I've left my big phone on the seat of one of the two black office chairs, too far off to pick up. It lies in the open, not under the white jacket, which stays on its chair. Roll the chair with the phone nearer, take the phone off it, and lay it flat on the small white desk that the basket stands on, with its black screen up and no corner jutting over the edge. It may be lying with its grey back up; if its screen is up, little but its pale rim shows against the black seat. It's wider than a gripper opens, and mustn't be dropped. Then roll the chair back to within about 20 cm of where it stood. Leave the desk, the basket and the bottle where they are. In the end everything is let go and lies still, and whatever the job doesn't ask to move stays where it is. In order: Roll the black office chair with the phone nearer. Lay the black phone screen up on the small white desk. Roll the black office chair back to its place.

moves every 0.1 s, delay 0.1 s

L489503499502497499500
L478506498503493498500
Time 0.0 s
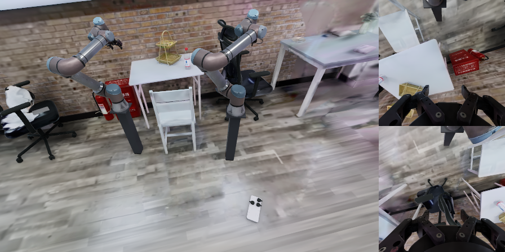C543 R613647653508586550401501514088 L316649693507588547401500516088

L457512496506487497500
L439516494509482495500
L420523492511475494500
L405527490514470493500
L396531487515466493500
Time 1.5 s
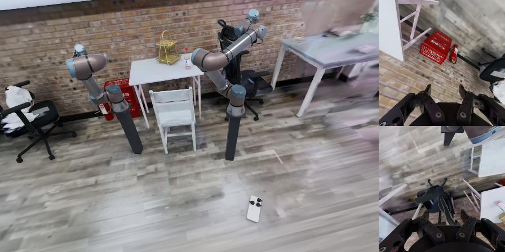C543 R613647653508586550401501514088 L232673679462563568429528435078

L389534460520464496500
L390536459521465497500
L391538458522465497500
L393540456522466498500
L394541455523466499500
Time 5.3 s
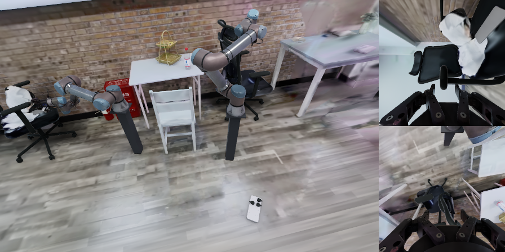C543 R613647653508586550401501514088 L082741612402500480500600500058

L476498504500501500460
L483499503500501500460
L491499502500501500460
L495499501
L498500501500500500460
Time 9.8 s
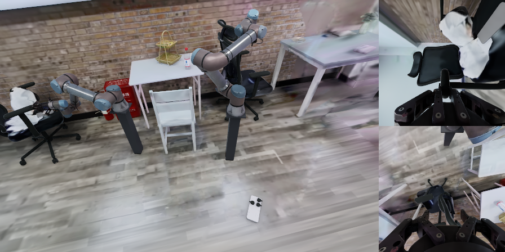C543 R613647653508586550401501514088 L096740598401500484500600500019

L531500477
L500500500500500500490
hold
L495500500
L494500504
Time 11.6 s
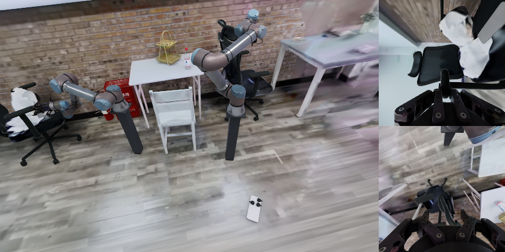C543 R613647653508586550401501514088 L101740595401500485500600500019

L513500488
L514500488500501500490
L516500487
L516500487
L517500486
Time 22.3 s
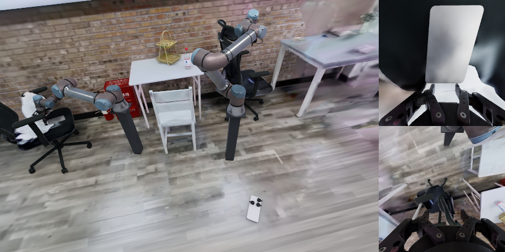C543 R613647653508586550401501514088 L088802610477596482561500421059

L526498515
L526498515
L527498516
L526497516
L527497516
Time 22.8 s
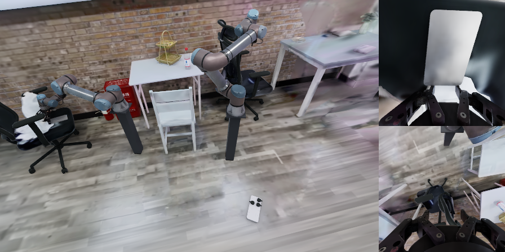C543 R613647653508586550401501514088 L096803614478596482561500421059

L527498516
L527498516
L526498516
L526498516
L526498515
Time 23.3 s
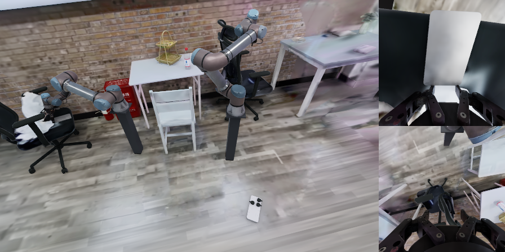C543 R613647653508586550401501514088 L104803618478596482561500421059

L525497515
L524497514
L517497510
L511497507
L506497504
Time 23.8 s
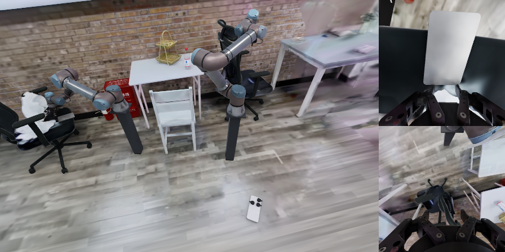C543 R613647653508586550401501514088 L111803623478596482561500421059

L503497503
L501497502
L500497501
L500498501
hold
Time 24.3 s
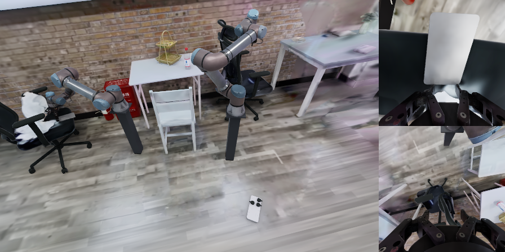C543 R613647653508586550401501514088 L112802623477596482561500421059

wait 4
L500490500
L501480501
L505467504501498504500
L509458506502497508500
L519459512506493519500
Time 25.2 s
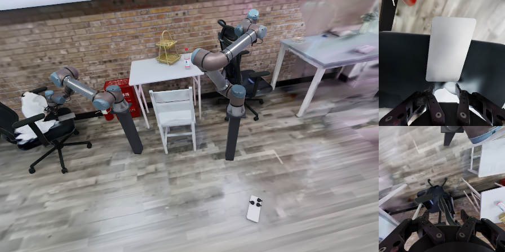C543 R613647653508586550401501514088 L112797624476595483562501421059

L526462516510489528500
L540470522514486535500
L551476526517484540500
L562479529519484542494
L570481530520484543494
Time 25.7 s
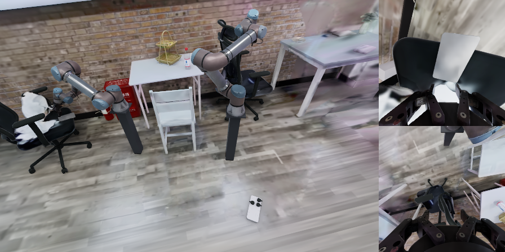C543 R613647653508586550401501514088 L122788630448585488566531431059

L575480529521484543491
L578481528522485543491
L578485525523485542493
L576488523524486542494
L572500518526486541494
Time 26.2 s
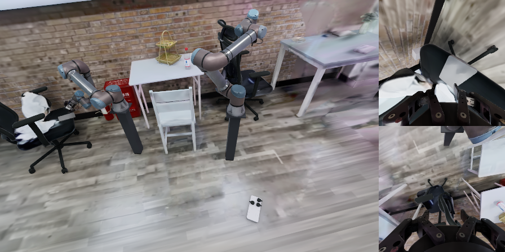C543 R613647653508586550401501514088 L144782640417555493551572453050

L568511514527486541494
L560524507528486540494
L552535502529486539494
L538536497528486535495
L525535493526487531500
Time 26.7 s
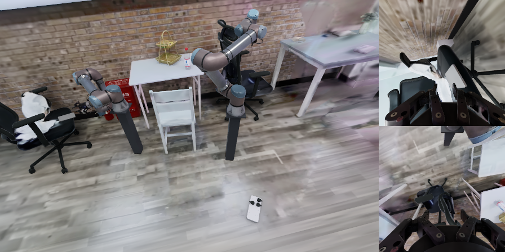C543 R613647653508586550401501514088 L161787644402518490519596482043

L510532492519490522500
L498529492513493515500
L495522494508496509500
L495515496504498505500
L496509496
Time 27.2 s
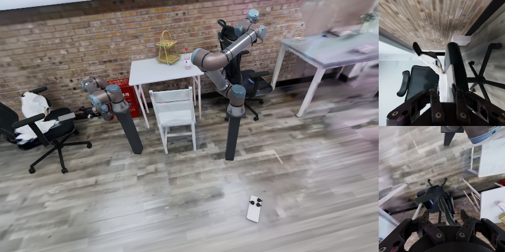C543 R613647653508586550401501514088 L163794643401501484501600499040

L498505497
L499503497
L500502498
L500501498
hold
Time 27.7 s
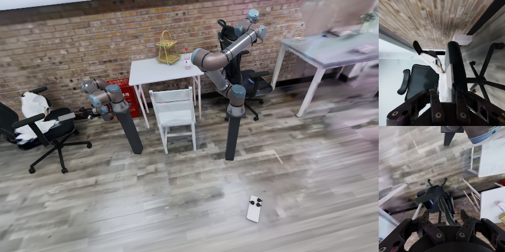C543 R613647653508586550401501514088 L162796642401500483500600500040

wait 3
L495508500
L490517499
L483522499
L479525498
L475520497
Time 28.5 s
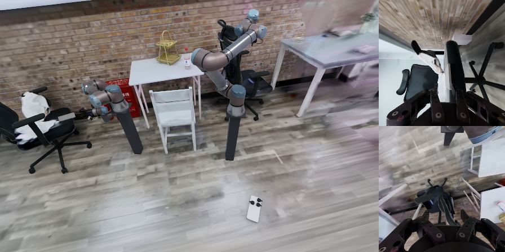C543 R613647653508586550401501514088 L160799642401500483500600500040

L472514496
L470508496
L468505495
L469502495
L470501495
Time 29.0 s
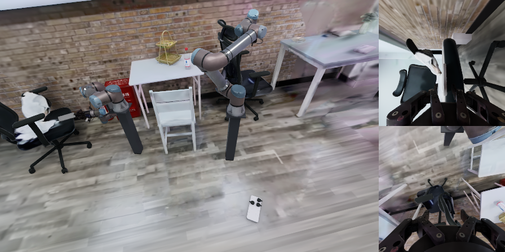C543 R613647653508586550401501514088 L151803640401500483500600500040

L477500497500500500460
L484500498500500500460
L491500499500500500460
L495500500
L498500500500500500473
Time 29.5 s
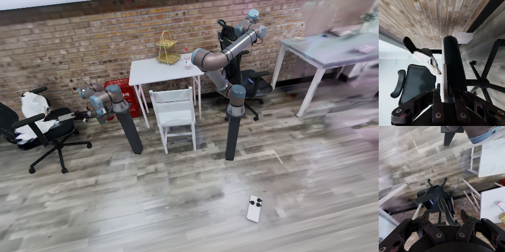C543 R613647653508586550401501514088 L146803639401500483500600500021

L499500500500500500487
L500500500500500500489
L500500500500500500489
L501500500500500500489
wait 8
L499495501
L500489501
L502478501
L504467502
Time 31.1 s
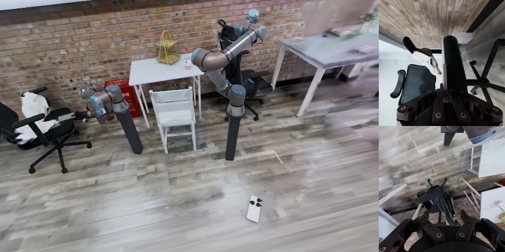C543 R613647653508586550401501514088 L146802639401500483500600500012

L508458502
L512451503
L513453503
L513457503
L510468502
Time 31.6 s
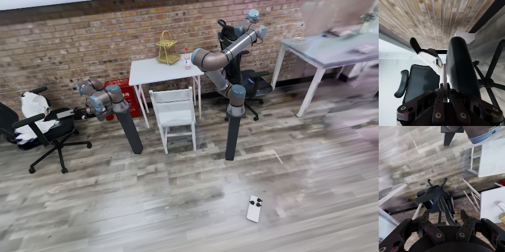C543 R613647653508586550401501514088 L148791640401500483500600500012

L506479501
L503488501
L501493500
L500496500
L500497500
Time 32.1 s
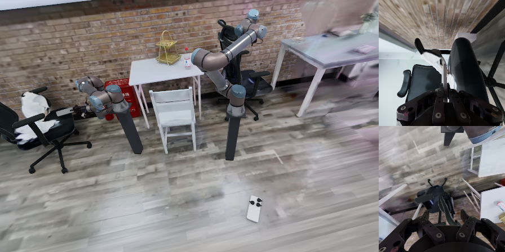C543 R613647653508586550401501514088 L150785640401500483500600500012

L500498500
hold
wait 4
L503497504499501495490
L507494507498503490490
L515485515496505480490
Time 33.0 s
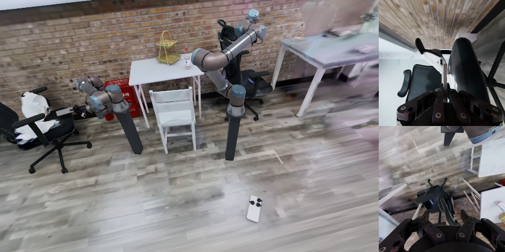C543 R613647653508586550401501514088 L150785640401501483501600500012

L522478522494506472490
L532469530492507463490
L540463536491508457490
L552460538490508452490
L561459539489508450490
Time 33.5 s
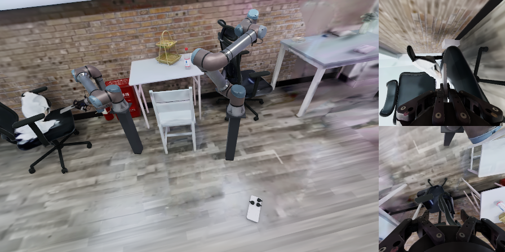C543 R613647653508586550401501514088 L156777649405529489530595492012

L573460537489507448490
L581461535489506447490
L590459534488505446490
L597457534488505444490
L605452534487504442490
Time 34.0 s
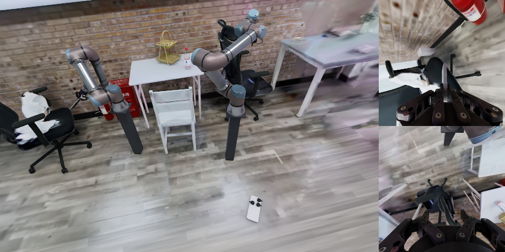C543 R613647653508586550401501514088 L175765663432573491573565479012

L612447534486503440490
L618439535486503438490
L623432536485502437490
L626425537484501436490
L628418537484501436490
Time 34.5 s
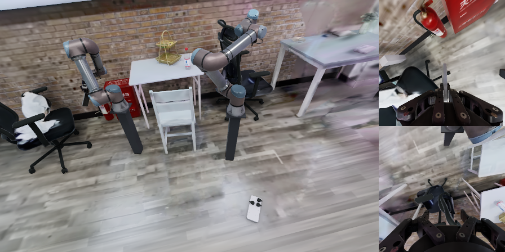C543 R613647653508586550401501514088 L198755672470594484592525471012

L628414538483500437490
L626411538483500438490
L622412538484500440490
L616416537484499443490
L611423536484499447490
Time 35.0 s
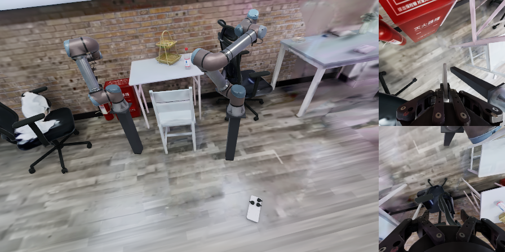C543 R613647653508586550401501514088 L237731684534588467585457471012

L607429535485499449490
L606437536485498450490
L606444538485498451490
L608457541484497452490
L609468543484496452490
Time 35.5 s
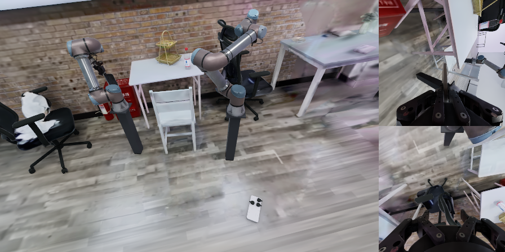C543 R613647653508586550401501514088 L269712695572553456551416482012

L609486543485495455490
L609502542486494458490
L598519535488494465490
L587532528490494472490
L565538517493495481490
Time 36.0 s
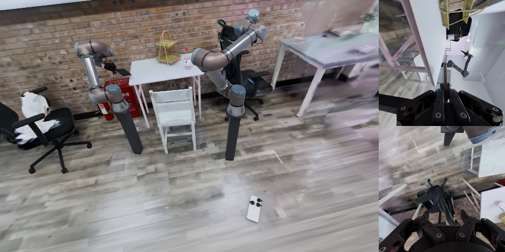C543 R613647653508586550401501514088 L298709706588514455513401495012

L547540507495497489490
L528531502497498494490
L516521499498499497490
L508513499
L504507499
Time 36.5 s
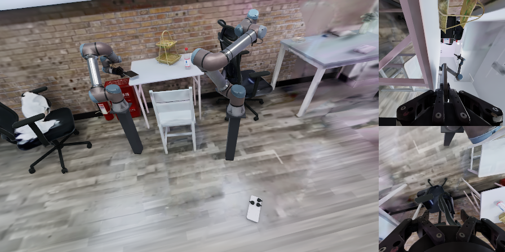C543 R613647653508586550401501514088 L312719709590500457500400500012

L502504499
L501502500
hold
hold
hold
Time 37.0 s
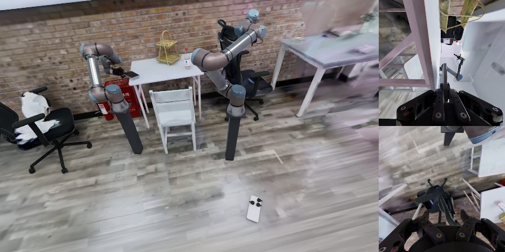C543 R613647653508586550401501514088 L313720709591500458500400500012

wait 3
L499506500
L499514501
L499517501
L499518501
L499516501
L499514500
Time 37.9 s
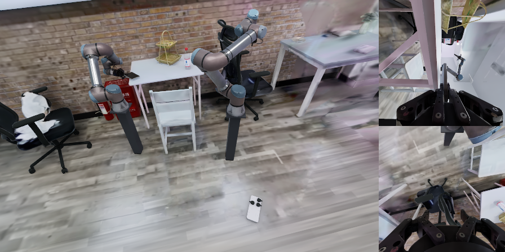C543 R613647653508586550401501514088 L313724709591499458500400501012

L499511500501500500537
L500507500501500500537
L500505500501500500537
L500503499500500500537
L500502499500500500527
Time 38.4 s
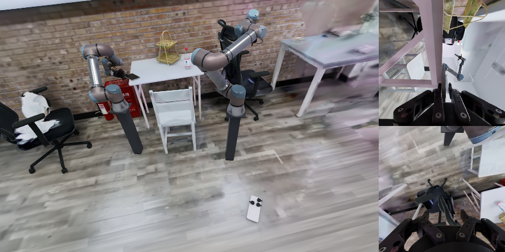C543 R613647653508586550401501514088 L313726709591500457500400500036

L500501499500500500512
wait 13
L490500505
L479500510
L468501515
L460503518500499500500
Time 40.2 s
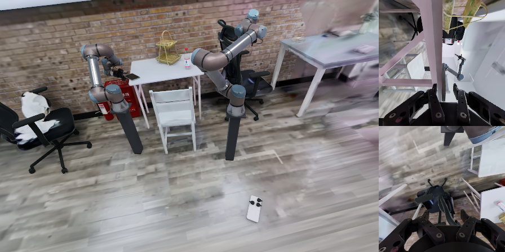C543 R613647653508586550401501514088 L310726710590500457500400500049

L461509512500494500500
L464516504500489500500
L470521497499485500500
L476525492500483500500
L489521491499486500500
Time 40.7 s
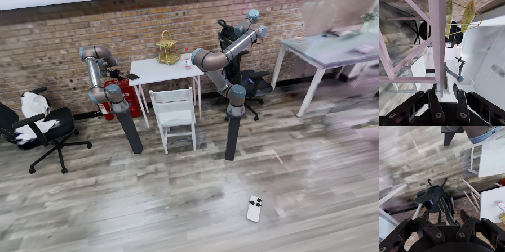C543 R613647653508586550401501514088 L299730712594500466500400500049

L500515491500490500500
L511508492500494500500
L519504492500497500500
L525503492
L529502492
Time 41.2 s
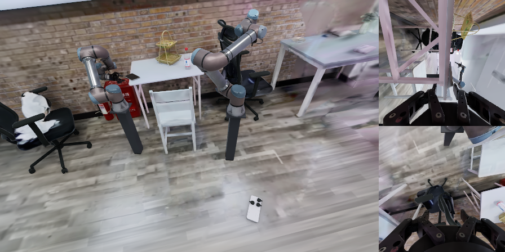C543 R613647653508586550401501514088 L301733710597500474500400500049

L531501491
L532501491
L533501491
L533501491
L533500491
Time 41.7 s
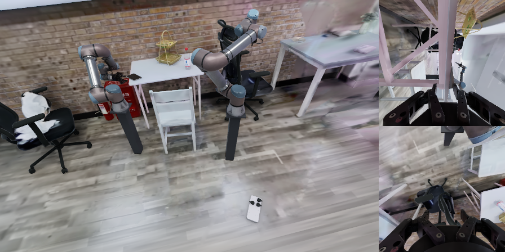C543 R613647653508586550401501514088 L310733707597500474500400500049

L533500491
L533500491
L532501491
L527501493
L523501494
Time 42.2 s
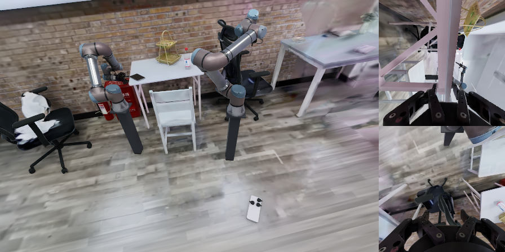C543 R613647653508586550401501514088 L318733705597500474500400500049

L518501495
L516500496
L507499498
L500498500
L484496504
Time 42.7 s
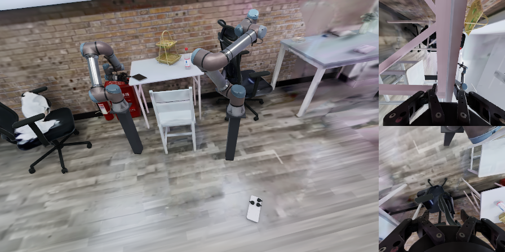C543 R613647653508586550401501514088 L324733703597500474500400500049

L471495508
L463494510
L461495511
L470497508
L479498505
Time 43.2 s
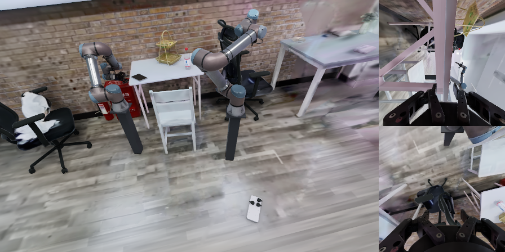C543 R613647653508586550401501514088 L315731706597500474500400500049

L488500503
L494501501
L497501501
hold
hold
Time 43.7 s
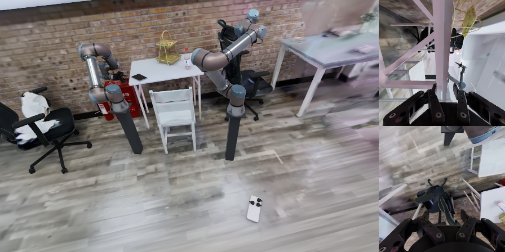C543 R613647653508586550401501514088 L312731707597500474500400500049

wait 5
L492501493502500503500
L483503486503500506500
L465505473507499511500
L451506463509499516500
L435508450513498523500
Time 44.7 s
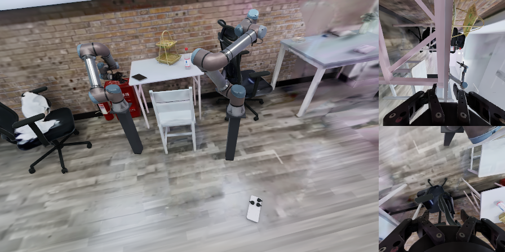C543 R613647653508586550401501514088 L306732703596506474505400497049

L424510440515497528500
L416512433516496533500
L411514429517496536500
L409515428517495538500
L408516427517494539500
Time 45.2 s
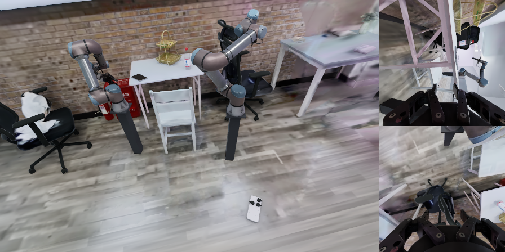C543 R613647653508586550401501514088 L285735686591535479532407483049

L407516427516493540500
L407516426516493541500
L406515426516492541505
L406514426516492542505
L406513425515492542506
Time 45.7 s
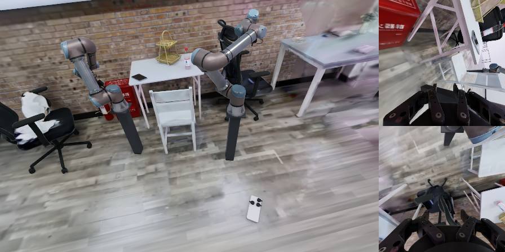C543 R613647653508586550401501514088 L255741662567574496571435472049

L406512425515492543506
L406511424514492543500
L406509424514492543500
L407507423513492544500
L407505422512492545500
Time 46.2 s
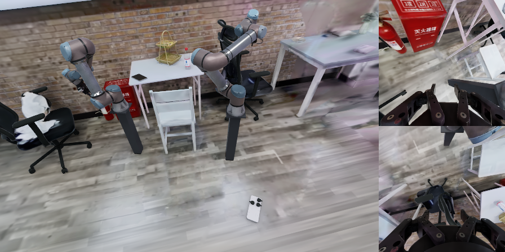C543 R613647653508586550401501514088 L227745640528595514593477471055

L408502420510491546500
L409500419509491546500
L411497416508490548500
L413496415507490548500
L418494413506490550500
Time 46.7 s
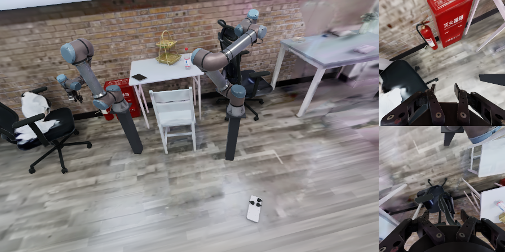C543 R613647653508586550401501514088 L198746616479595525595526480055

L423493413505489551500
L432491413504489551505
L439489413503488552505
L448487414502488552506
L455486415501487553506
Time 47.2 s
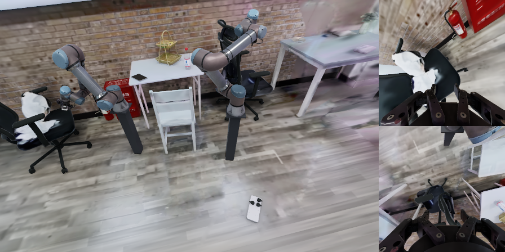C543 R613647653508586550401501514088 L176744591433570524571570493058

L462486417500487554500
L468488419499486554500
L475491427499487550500
L481494434499488545500
L487497448499490537500
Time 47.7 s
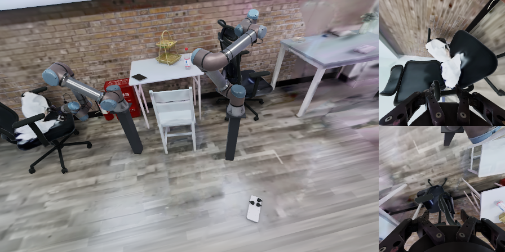C543 R613647653508586550401501514088 L164740568404525513525597499060

L491498459500492529500
L495499473500494520500
L498500483500496512500
L499500491500498507500
L500500495500499503500
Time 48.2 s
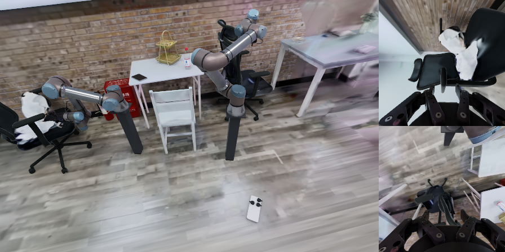C543 R613647653508586550401501514088 L162740558400501506501600500060

L500500497
hold
hold
hold
hold
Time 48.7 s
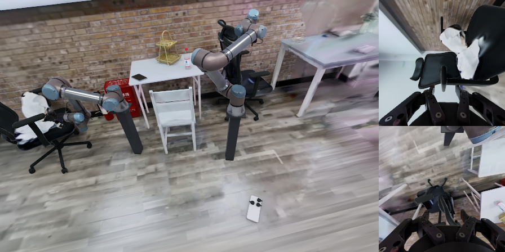C543 R613647653508586550401501514088 L162740557400500505500600500060

hold
L490499503500498500500
L480499505500495500500
L469499508500492500500
L461499510500490500500
L459499511500489500500
L460499511500489500500
L470499509500492500460
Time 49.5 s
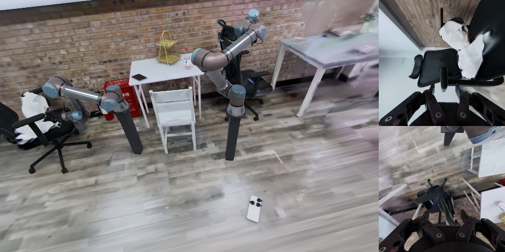C543 R613647653508586550401501514088 L152740560400500496500600500060

L480498506500495500460
L488498504500497500460
L494498502
L497499502500499500460
L498499502500500500468
